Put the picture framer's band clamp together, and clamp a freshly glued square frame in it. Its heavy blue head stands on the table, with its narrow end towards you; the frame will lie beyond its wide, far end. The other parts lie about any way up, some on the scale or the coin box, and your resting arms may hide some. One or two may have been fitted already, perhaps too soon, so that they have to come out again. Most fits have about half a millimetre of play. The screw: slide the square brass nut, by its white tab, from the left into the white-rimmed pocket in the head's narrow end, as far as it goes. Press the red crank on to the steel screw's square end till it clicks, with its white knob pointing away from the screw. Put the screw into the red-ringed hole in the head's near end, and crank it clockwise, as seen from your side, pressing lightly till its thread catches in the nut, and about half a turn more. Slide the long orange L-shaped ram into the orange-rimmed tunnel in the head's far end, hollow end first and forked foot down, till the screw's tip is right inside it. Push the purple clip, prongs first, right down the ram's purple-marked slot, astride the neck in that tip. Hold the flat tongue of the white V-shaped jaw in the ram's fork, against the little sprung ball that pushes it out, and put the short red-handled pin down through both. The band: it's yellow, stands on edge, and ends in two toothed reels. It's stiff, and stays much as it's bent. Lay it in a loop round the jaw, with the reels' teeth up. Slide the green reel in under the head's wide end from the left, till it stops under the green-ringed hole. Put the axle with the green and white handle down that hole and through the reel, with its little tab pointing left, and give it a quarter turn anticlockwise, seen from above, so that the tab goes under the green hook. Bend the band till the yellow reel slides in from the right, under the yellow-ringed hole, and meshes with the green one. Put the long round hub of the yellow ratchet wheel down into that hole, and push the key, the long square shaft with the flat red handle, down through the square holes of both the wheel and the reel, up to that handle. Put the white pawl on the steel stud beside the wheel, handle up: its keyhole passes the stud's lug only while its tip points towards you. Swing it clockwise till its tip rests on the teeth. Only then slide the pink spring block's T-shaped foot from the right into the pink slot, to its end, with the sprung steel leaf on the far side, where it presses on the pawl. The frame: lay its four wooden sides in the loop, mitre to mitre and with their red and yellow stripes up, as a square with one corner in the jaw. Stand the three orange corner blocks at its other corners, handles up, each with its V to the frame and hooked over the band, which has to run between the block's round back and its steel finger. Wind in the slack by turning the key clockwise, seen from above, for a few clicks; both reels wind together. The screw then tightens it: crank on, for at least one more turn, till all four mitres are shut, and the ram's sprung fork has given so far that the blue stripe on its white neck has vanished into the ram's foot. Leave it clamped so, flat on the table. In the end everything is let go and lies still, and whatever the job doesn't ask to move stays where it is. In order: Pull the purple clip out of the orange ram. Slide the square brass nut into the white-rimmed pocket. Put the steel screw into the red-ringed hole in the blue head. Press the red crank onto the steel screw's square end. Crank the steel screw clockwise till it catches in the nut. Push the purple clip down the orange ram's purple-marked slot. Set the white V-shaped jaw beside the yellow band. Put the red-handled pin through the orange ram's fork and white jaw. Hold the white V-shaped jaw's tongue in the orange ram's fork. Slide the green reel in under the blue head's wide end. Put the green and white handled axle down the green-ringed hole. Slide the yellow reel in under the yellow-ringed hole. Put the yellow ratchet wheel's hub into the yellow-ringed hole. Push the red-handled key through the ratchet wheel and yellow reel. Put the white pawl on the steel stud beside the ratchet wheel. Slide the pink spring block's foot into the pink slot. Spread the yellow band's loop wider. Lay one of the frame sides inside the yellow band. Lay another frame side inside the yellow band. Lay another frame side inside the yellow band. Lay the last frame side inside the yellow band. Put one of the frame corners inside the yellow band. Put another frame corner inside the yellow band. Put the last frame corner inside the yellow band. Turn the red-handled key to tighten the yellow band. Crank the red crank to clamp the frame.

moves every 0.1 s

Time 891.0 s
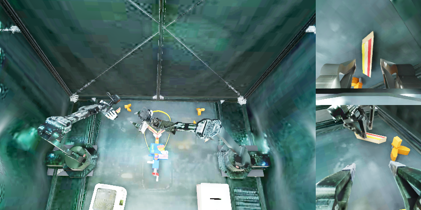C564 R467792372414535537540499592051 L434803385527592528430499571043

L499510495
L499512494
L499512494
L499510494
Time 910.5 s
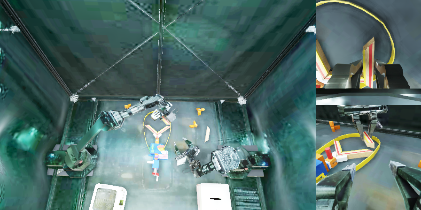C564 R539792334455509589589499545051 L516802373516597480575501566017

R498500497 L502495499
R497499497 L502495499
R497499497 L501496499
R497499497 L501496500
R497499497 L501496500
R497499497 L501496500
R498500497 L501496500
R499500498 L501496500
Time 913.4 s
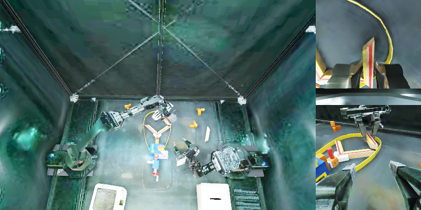C564 R538792333455509589589500546051 L518803373518597483575498566017

L495517494498500503490
L495516494498501503490
L495514495498501503490
L495514495499501503490
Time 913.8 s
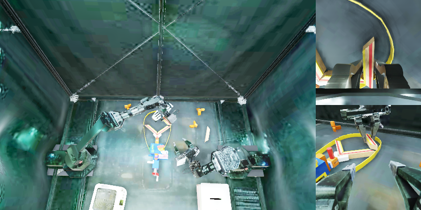C564 R538792333455509589589500546051 L518804372518597483575498566017

L495514495499501503490
L496513495499501503490
L495512495499501503490
L495512496499501503490
L495511496499501503490
L495511496499501503490
L495511496499501503490
L495511496499501503490
L496511496499501503490
L496511496499501503490
L496511496499501503490
L496511496499501503490
L496511496
L496511496
L496511496
R500500498 L496502496
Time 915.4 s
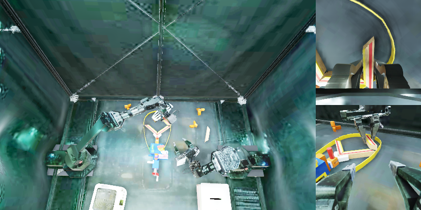C564 R538792333455509589589500546051 L518805372517597482575499566017

R501500498 L496493496
R500500497 L497492498
L500487500
L501483502
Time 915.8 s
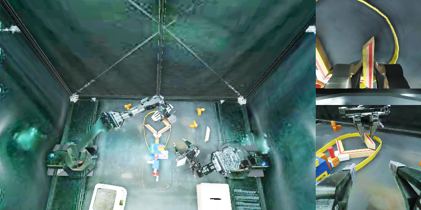C564 R538792333454509589589500546051 L517803371514597481576502565017

L501484503
L501485504503500501490
L501486506504500502490
L501493504503500502490
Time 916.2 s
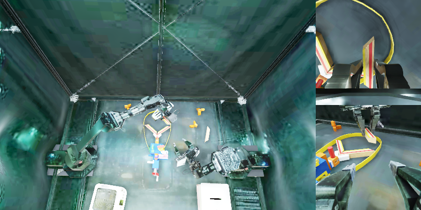C564 R538792333454509589589500546051 L517798372513598483576501564017

L500503502
L500510502
L499513502
L499514502501500501490
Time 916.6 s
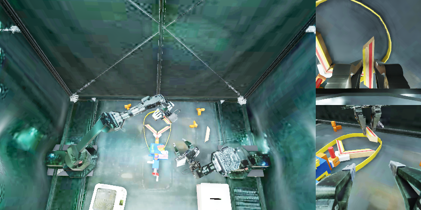C564 R538792333454509589589500546051 L518797372514598485576499564017

L498514501
L497512501
L497510500
L497510499
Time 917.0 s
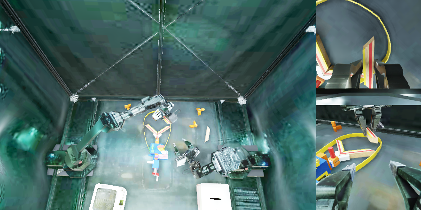C564 R538792333454509589589500546051 L518798372514598486576499565017

L497510499
L497509499
L497509499
L497508500
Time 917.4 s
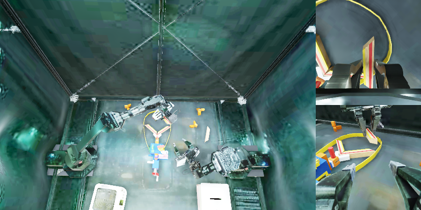C564 R538792333454509589589500546051 L518799372513598486576499565017

L498508501
L498508501
L498508501
L498508501
L498508501
L498508500
L498508501
L498508501
L498508501
L498508501
L498508501
L498507501
L498505500
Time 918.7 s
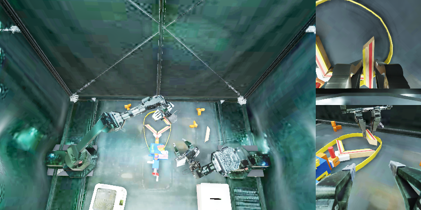C564 R538792333454509589589500546051 L518800372512598485576500564017

L498503501
L498503501
L499503500
L499503500
L498503501
L498502501
L499502500
L499503500
L498502501
L498502501
L499503500
L499503500
L498502501
L498504501
L497505501
L497504501
L497504501
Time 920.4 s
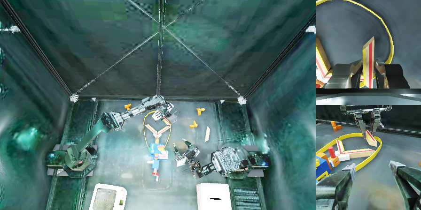C564 R538792333454509589589500546051 L517801372512598485577500564017

L499501501
L500500500
hold
hold
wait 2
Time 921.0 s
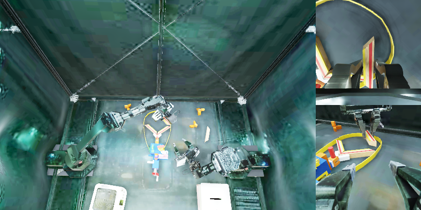C564 R538792333454509589589500546051 L517801372512598485577500564017

hold
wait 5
L500504499
L500508498
L499512499
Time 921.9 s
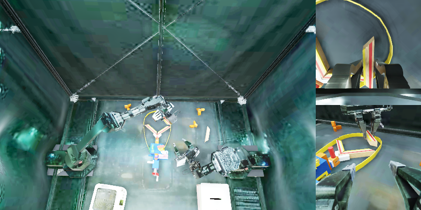C564 R538792333454509589589500546051 L518801372513598486577499564017

L498515498
L498512498
L498511498
L498511498
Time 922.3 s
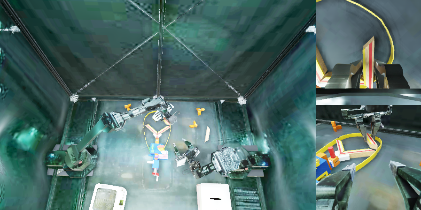C564 R538792333454509589589500546051 L518804372513598486576499565017

L498513498
L497513495
L497512492
L497510492
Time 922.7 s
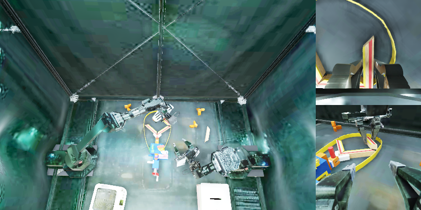C564 R538792333454509589589500546051 L518806372514598486576499565017

L497507493
L497507494
L497507494
L497507494
L497507494
L497507494
L498506494
L497506494
L498506493
L498506494
L498506494
L498506494
L498506494
L498506494
L497496493
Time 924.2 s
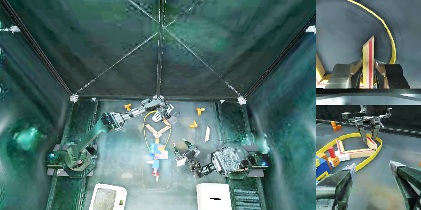C564 R538792333454509589589500546051 L518806372514598486576498565017

R500500499 L497487493
L499486494
L501480499
L503475503502500499490
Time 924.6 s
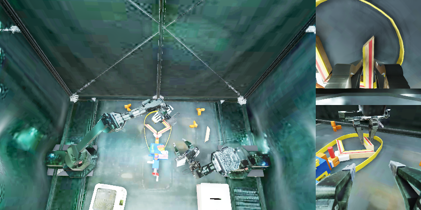C564 R538792333455509589589500546051 L516805370509598484577503564017

L504476504
L505478504504501500490
L505480505505501501490
L504484505506501503490
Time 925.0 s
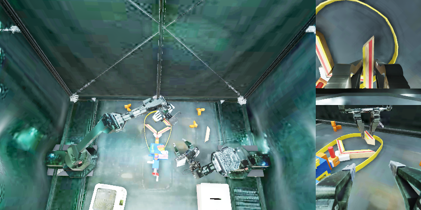C564 R538792332455509589589500546051 L517800370507599488577503563017

L503490505506500504490
L503495503505500502490
L502499504503500500490
L502502504
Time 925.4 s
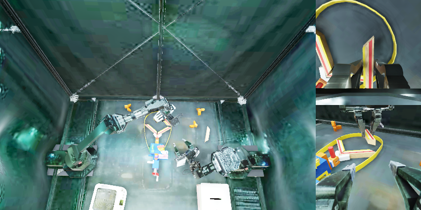C564 R538792332454509589589500546051 L517799370503600492578503563017

L501505504
L501506504501500500490
L500504503
L500501503
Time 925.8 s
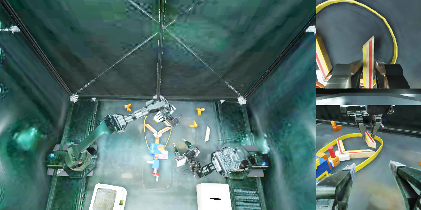C564 R538792332454509589589500546051 L517802371502600492578503563017

L501497503
L501497503
L501496503
L501496503
L501496503
L501496503
L501496503
L501497503
L501497502
L501497502
L501497502
L501497502
L501497502
L501497502
L501498502
L501498502
L500498502
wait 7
L502502498
L504506496499499499490
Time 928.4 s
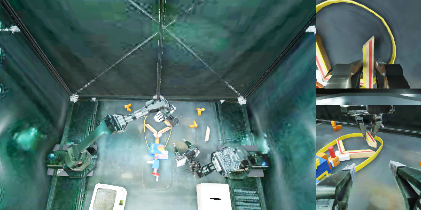C564 R538792332454509589589500546051 L518802371504600493578502563017

L504510496
L502514496
L499514496
L498515496
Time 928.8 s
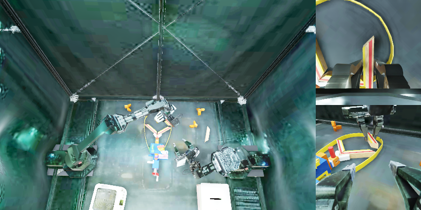C564 R538792332454509589589500546051 L519803371506600493578500563017

L498516496
L497517496
L497515493
L497513490
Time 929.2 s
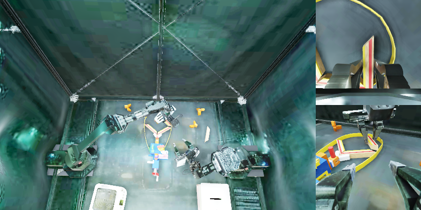C564 R538792332454509589589500546051 L519806371506600493577500563017

L497510490
L498507490
L498507491
L498507491
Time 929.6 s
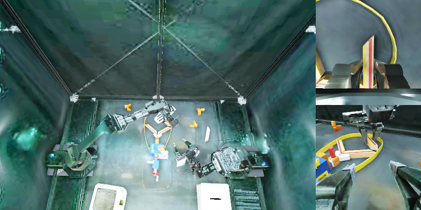C564 R538792332454509589589500546051 L519806371506600493577499563017

L498507491
L498507491
L498507491
L499507491
L499506493
L499506493
L499506493
L500506493
L500506493
L499507493
L499507493
L499507493
L500506493
L500506493
L499506492
L499507492499500501490
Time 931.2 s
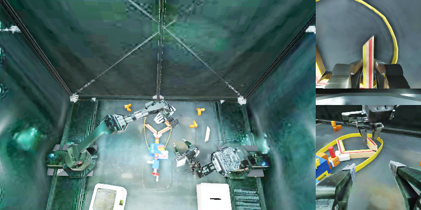C564 R538792332454509589589500546051 L519806371506600493577500564017

L499506493
L500506493500500500490
L499506492
L499506493
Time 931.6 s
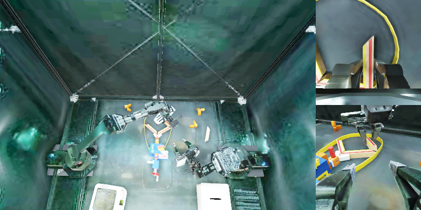C564 R538792332454509589589500546051 L519806370507600494577499564017

L500505494
L500505494
L500506494
L500506494
L500506494
L500506494
L500506494
L500506494
L500505495
L500505495
L500505495
L499506494499501501514
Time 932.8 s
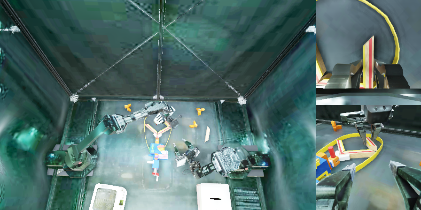C564 R538792332454509589589500546051 L518806370507600494576499564018

L499506494499501501509
L500504495499501501506
L501499502
L501499505
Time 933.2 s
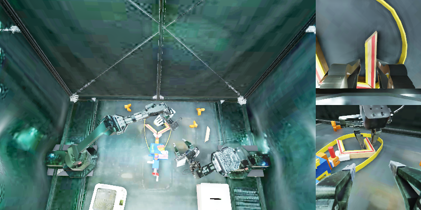C564 R538792332454509589589500546051 L518808367505600492577501563026

L501499505
L501498505
L500499505
L500499505
L501498505
L501498505
L500499505
L500499505
L501498505
L501498505
L501498505
L501498505
L501498505
L500499505
L500498505501499499474
L500499504501499499474
L500498504500499499482
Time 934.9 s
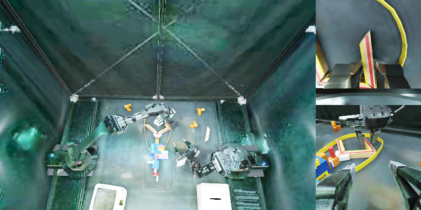C564 R538792332454509589589500546051 L518808367505600492577501563018

L500498504500499499482
L500499504501499500482
L499499504
L499499505
L499498505
L499498504
L499498504
L499498504
L499498504
L499498504
L499499504
L499499504
L500499503
L500499503
L500498503
L500498503
L500499503
L500499503
L500498503
L500499503
L500499503
L498499504
L497499506
L495499507500499500490
L493499509
L494498509
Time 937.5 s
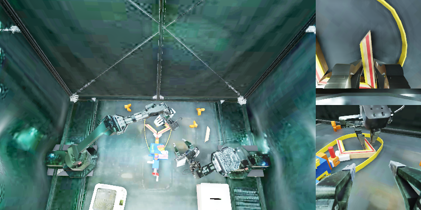C564 R538792332454509589589500546051 L518808367505600493577501564018

L494499508
L494499508
L494499508
L494499508
L494499508
L494499508
L495499508
L496499507
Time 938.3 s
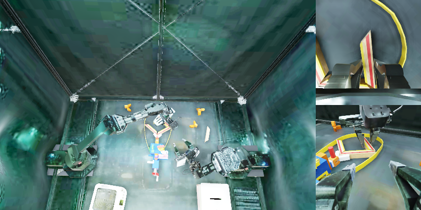C564 R538792332454509589589500546051 L518808368505600492577501564018

L498498505
L499499502
hold
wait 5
L501499500499500500514
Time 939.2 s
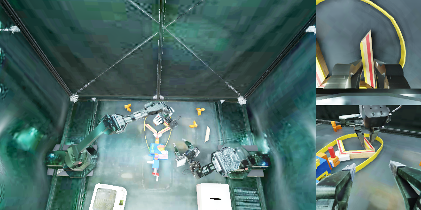C564 R538792332454509589589500546051 L517808369505600493576501564018

L501499500499500500509
L501499500500500500507
L503499500
L504499498
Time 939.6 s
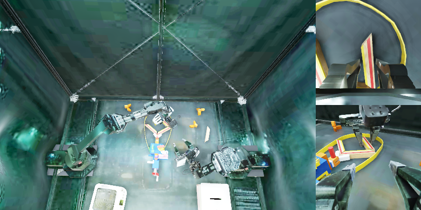C564 R538792332454509589589500546051 L516808370504600492576502565027

L504499497
L504499497
L504499497
L504499497
L504499496
L504499497
L503499497
L503499497
L503499497
L503499497
L503499497
L503499498
L503499498
L503499498
L503499498
L503499498
L502500498
L501501498
L500501499
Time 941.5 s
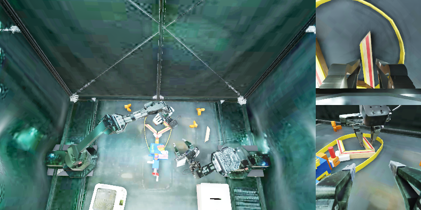C564 R538792332454509589589500546051 L517808370505600493576501564027

L500501499
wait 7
L500501501500500500473
L499501500500500500473
L500500500500500500483
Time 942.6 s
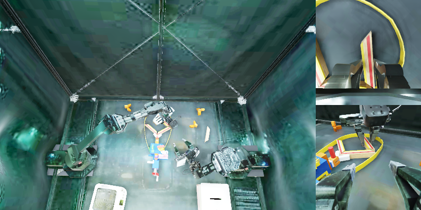C564 R538792332454509589589500546051 L517808370505600493576501564018

L500500500500500500483
L500500500500500500483
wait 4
L501500501500503500490
L502500503500507500490
L501501503500506500490
L500500502
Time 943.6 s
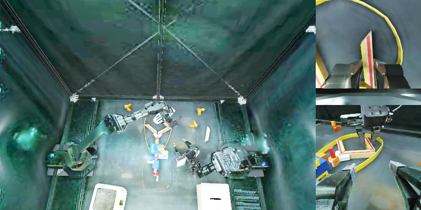C564 R538792332454509589589500546051 L517808370504600492580501560018

L499501502
L499500502
L499500502
L499500502
L499500502
L499500502
L498501502
L498501502
L499501501
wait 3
L499500501500500500514
L499500501500500500510
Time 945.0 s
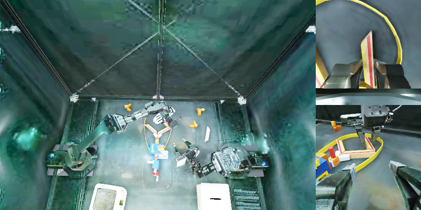C564 R538792332454509589589500546051 L518808370505600492580501559023

L498501501500500501507
L498501501
hold
hold
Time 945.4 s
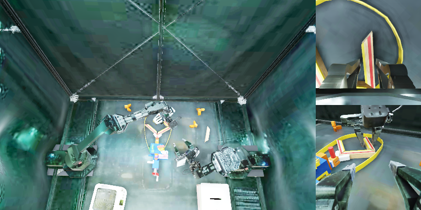C564 R538792332454509589589500546051 L517808370504600492581501559027

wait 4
R493499505499496500500 L500488501
R485499510497492500500 L500477500
R480499516496488500500 L498470499499499499500
R478498519495486500500 L497467498
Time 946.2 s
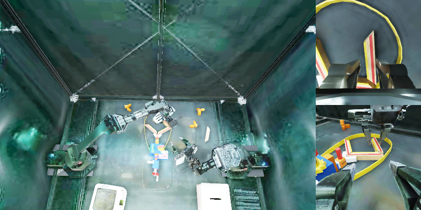C564 R533791335445512582583501556051 L516804370502600491581504559027

R479498518494484500500 L497469497500498497500
R481498516494484500500 L496475496500498496500
R486498514495484498500 L494483495499498496500
R488498511495484497500 L493489494499498497500
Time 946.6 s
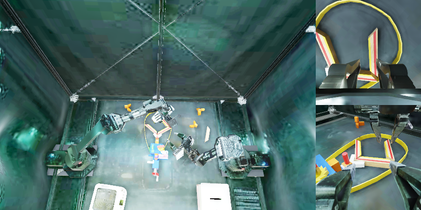C564 R527790340430517569571503571051 L515799368505599490580502560027

R493499509496484496500 L491491495499498497504
R495501508496485496500 L491492494499498497500
R500502507497485495500 L489493492499497497500
R503502506497485494500 L487493492499497497500
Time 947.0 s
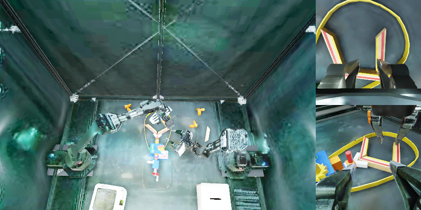C564 R525790343419524554556503583051 L512799366507599489579501561030

R508503505498486493500 L484494489498497497500
R510505503498486493500 L480496487498496496500
R510506502498489494500 L478497487498496496500
R509505502499492495500 L478499487499496497500
